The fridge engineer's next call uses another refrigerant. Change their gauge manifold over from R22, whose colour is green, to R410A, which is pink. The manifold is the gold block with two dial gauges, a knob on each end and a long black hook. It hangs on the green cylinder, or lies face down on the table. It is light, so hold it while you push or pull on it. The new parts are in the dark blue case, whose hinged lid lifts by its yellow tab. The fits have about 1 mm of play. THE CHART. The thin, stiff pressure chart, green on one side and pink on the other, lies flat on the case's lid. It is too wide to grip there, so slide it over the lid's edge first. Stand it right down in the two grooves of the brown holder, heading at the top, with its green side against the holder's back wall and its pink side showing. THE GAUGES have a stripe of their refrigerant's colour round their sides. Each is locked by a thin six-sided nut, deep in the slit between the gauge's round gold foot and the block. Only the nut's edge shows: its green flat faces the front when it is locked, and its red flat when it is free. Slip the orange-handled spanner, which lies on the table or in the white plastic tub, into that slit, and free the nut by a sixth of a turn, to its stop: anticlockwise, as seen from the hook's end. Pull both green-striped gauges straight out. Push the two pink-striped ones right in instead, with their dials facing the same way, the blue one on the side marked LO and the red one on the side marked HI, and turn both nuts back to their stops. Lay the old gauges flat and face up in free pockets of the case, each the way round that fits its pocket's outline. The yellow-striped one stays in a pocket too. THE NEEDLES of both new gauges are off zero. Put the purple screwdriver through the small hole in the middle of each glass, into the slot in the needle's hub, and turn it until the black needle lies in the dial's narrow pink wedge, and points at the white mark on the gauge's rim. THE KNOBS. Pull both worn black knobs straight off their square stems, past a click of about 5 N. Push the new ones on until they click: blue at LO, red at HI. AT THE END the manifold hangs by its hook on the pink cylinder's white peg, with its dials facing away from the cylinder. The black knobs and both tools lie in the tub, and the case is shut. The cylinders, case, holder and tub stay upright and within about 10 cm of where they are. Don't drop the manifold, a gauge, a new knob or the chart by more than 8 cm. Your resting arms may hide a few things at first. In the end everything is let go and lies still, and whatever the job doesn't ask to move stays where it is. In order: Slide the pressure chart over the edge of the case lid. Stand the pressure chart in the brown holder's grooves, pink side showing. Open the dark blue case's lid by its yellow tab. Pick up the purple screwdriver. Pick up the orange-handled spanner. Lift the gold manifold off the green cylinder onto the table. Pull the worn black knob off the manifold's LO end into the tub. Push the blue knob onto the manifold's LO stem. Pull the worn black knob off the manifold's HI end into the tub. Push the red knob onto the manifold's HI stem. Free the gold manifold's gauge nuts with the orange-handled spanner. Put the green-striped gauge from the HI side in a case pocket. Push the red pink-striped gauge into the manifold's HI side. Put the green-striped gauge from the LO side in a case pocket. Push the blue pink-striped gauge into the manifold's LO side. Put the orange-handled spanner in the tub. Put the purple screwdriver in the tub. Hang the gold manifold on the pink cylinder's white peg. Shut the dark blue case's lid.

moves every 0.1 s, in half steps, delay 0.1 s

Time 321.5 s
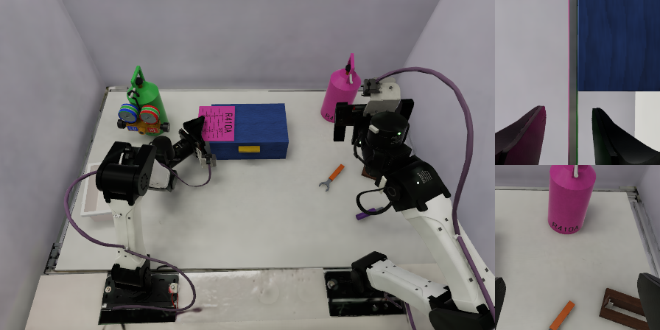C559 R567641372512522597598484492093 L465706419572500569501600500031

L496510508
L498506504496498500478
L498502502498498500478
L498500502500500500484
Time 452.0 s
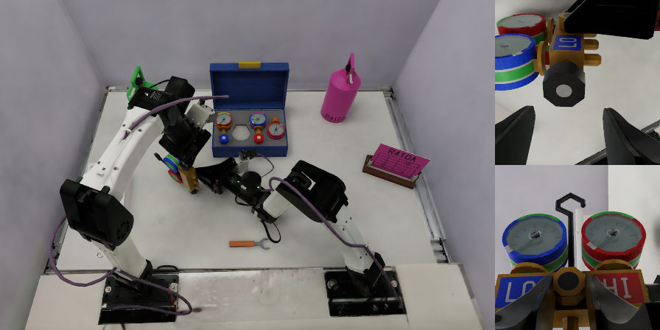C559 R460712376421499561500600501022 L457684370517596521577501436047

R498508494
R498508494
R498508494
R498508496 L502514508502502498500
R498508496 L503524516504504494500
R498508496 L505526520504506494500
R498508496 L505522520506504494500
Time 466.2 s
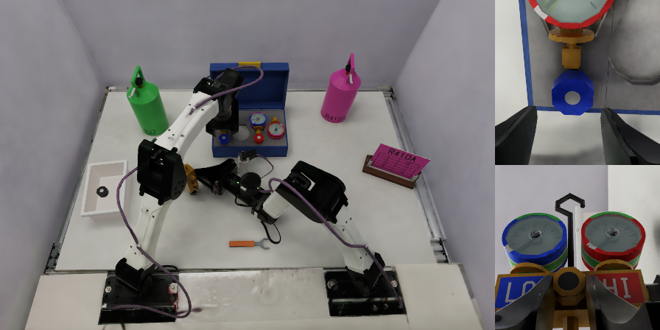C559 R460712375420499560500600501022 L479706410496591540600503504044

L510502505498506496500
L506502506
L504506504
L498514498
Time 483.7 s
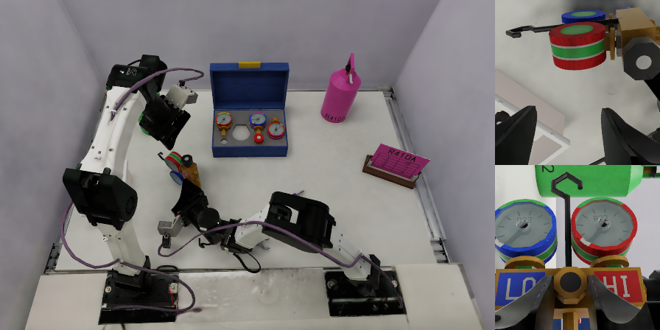C559 R451711364432509573496400508022 L443679381516596521577501436044

R485448487509492521490
R487448489509494519490
R488452493509494517490
R490458493507496514490
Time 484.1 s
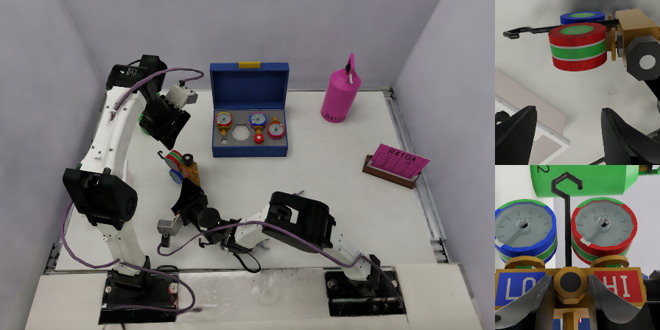C559 R451709364432507573499400508022 L443679381516596521577501436044

R490464493505496510490
R492474494504496506490
R494484494
R496490494
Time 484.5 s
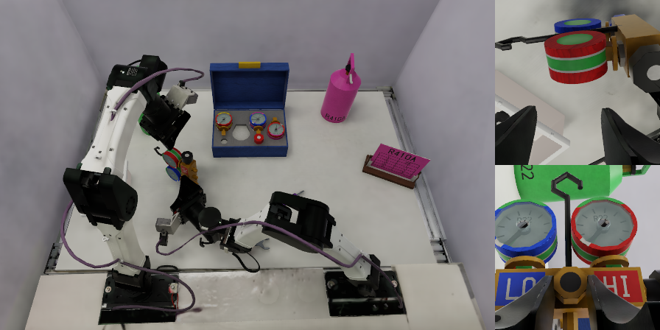C559 R450706364431501572504400506022 L443679381516596521577501436044

R498492496
R498492496
R500494498
R500494498
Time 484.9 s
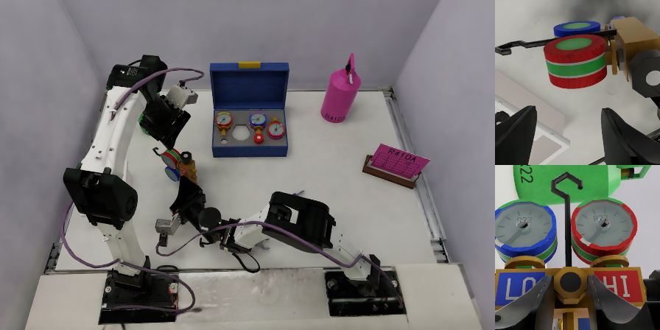C559 R450706363430501572504400506022 L443679381516596521577501436044

R502494500
R502494500
R502494500
R502494500
R502496500
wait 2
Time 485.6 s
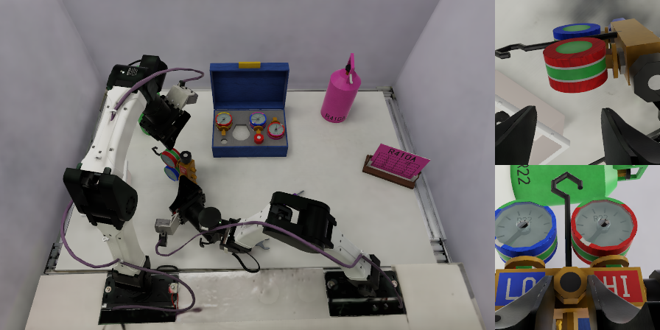C559 R449704363430500572505400505022 L443679381516596521577501436044

R502506500
R500528500506500492490
R498546498515500485490
R498556498511500487490 L500498504502498500500
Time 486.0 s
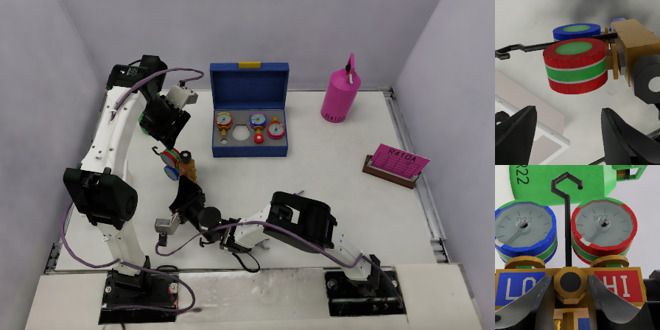C559 R449704363430500572504400504022 L443679381516596521577501436044

R498570498507500488490 L500498508
R498570498501500490490 L523506491504496498500
R498560500500500494490 L541514476506496498500
R500544500 L550512467506494498500
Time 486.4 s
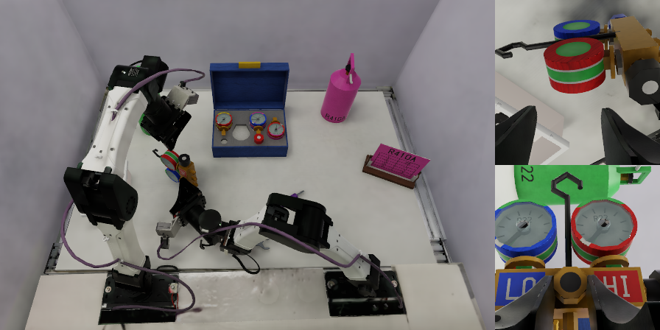C559 R449708363430501571499400501022 L445681380516597519577500436044

R500538500 L544492468512494499500
R500538500 L527476477516492499500
R500538500 L515480481512492501500
R498538500 L511486483510494501500
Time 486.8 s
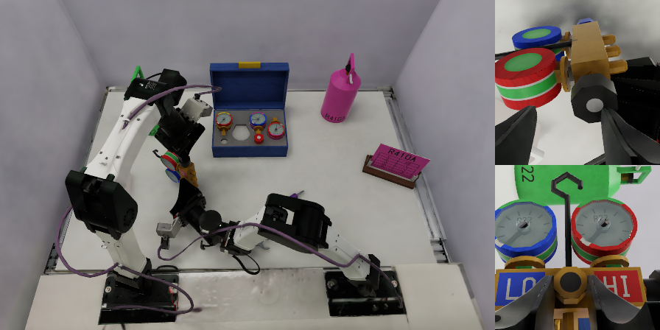C559 R449709363430501571500400501022 L453685374518597518576498435044

R498524500 L507488486508494500500
R498508502 L505488486508494502500
R500510502 L503482488508494502500
R500510502 L503482488508496502500
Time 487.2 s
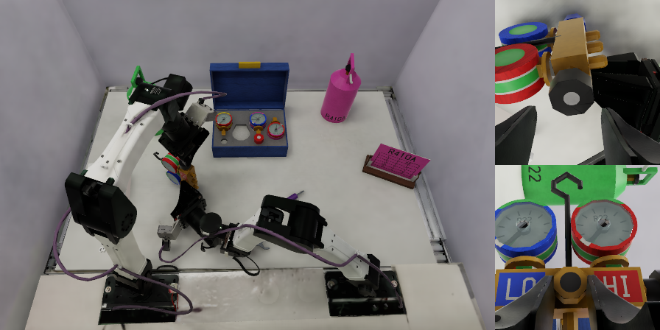C559 R449712363430500571499400499022 L456686372517597517576498435044

R500508502 L503482486508496500500
R502508500 L499484488508496500500
R502508500 L496482492510494501500
R502508500 L494478498510494501500
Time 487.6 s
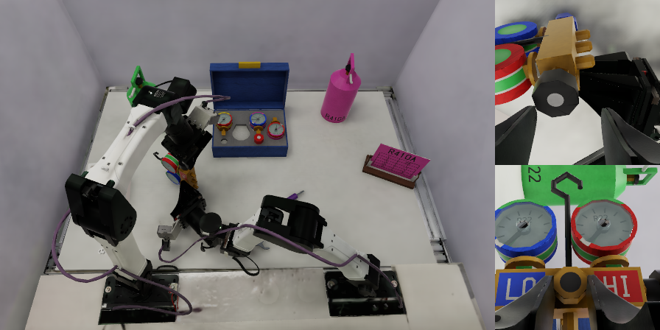C559 R449712363430500571499400499022 L457687370517597516575497434044

R502508500 L492478500510494501500
R502508500 L492478502510496501500
R502508500 L492478502510496503500
R502508500 L492480502508496502500
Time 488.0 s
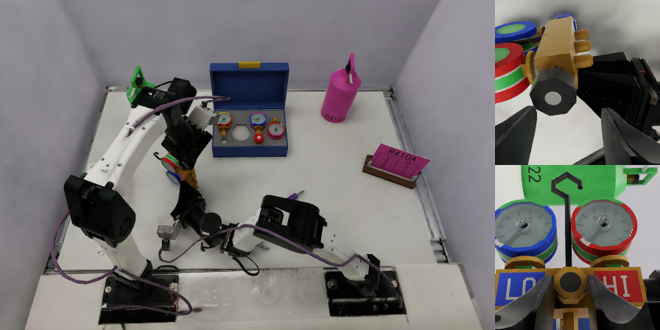C559 R449712363430500571499400499022 L457686369517597518576498435044

R502508500 L494486502506496500500
R502508500 L496494502
R502508500
R502508500
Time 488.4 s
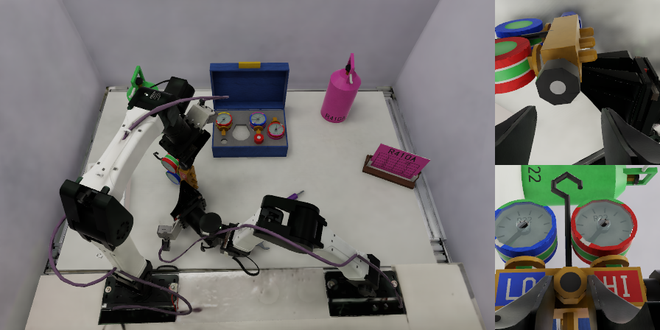C559 R449712363430500571499400499022 L456684369517596521577500436044

R502508500
R502508500
R502508500
R502506500 L499510512496486502500
R502506500 L499520522492472504500
R502506500 L499522522492472504500
R502506500 L499532522492478504500
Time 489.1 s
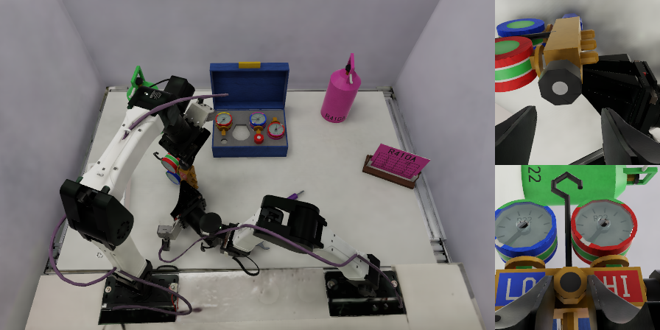C559 R449712363430500571500400500022 L457684370515596522581501441044

R502506500 L497538516492484502500
R502506500 L497536516494490502500
R500506500 L495540510494492502500
R500506500 L496542506492496504500
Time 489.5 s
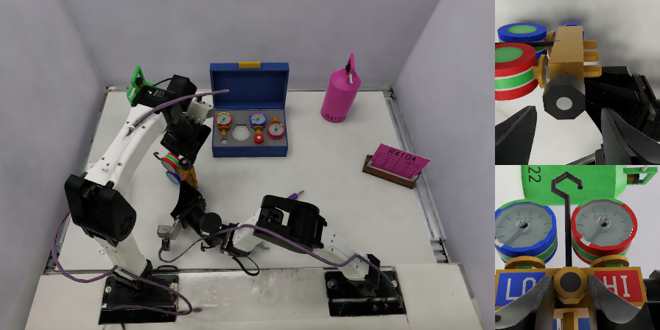C559 R449712363430500571500400500022 L457686372514596522584500446044

R500506500 L494544502492498504500
R500506500 L494538502492498504500
R502506500 L494534500492498504500
R500506500 L494526498492498504500
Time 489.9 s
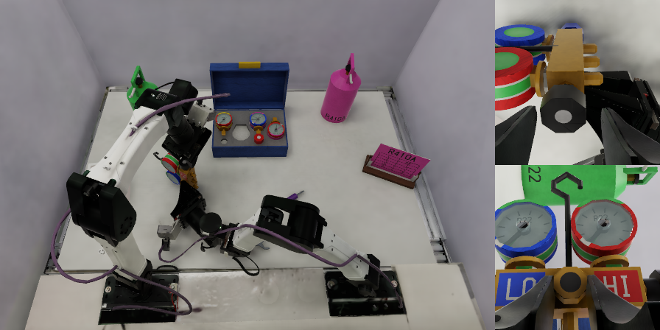C559 R449712363430500571500400500022 L457689372513597521585500447044

R500506500 L494522498492498504500
R502506500 L494522498492498504500
R500506500 L494522498492498504500
R502506500 L494522498492498504500
R502506500 L494522498492498504500
R500506500 L494520498494498504500
R500506500 L494516500494500502460
